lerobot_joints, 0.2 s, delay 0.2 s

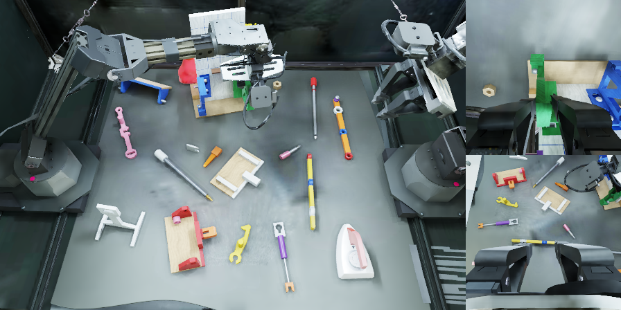R joints 2 -51 32 -1 72 3, -4 -256 315, 0 60 -80, 100 0 -1, 26. L joints 19 40 -34 18 84 92, 241 -17 118, 29 10 -95, -24 97 3, 16. Camera -428 0 810, 54 2 -84, 2 -100 -1
{"right_j1.pos": 1.5, "right_j2.pos": -51.4, "right_j3.pos": 31.6, "right_j4.pos": -1.4, "right_j5.pos": 72.4, "right_j6.pos": 2.6, "right_grip.pos": 42, "left_j1.pos": 19.2, "left_j2.pos": 40.1, "left_j3.pos": -34.1, "left_j4.pos": 17.8, "left_j5.pos": 84.2, "left_j6.pos": 92.4, "left_grip.pos": 27}

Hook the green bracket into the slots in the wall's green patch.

{"right_j1.pos": 1.5, "right_j2.pos": -51.4, "right_j3.pos": 31.6, "right_j4.pos": -1.4, "right_j5.pos": 72.4, "right_j6.pos": 2.6, "right_grip.pos": 42, "left_j1.pos": 19.2, "left_j2.pos": 39.5, "left_j3.pos": -34.0, "left_j4.pos": 18.2, "left_j5.pos": 84.5, "left_j6.pos": 91.9, "left_grip.pos": 0}
